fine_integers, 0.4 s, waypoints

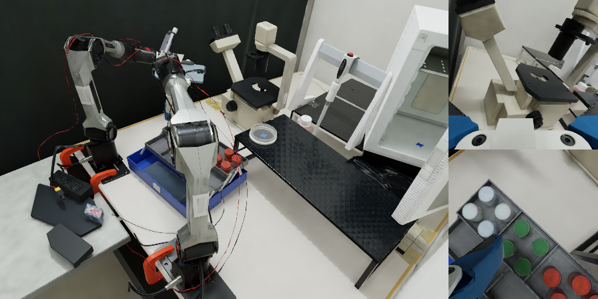R 220 117 193, 33 37 -87, 75 -66 1, 61. L 457 306 218, 86 -48 -16, -38 -83 42, 59. Camera -255 -626 849, 50 54 -67, 77 -63 7
22019,11726,19310,-25965,-11840,-6971,6053,45708,30632,21756,20298,-714,15354,5925

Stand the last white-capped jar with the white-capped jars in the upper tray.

done
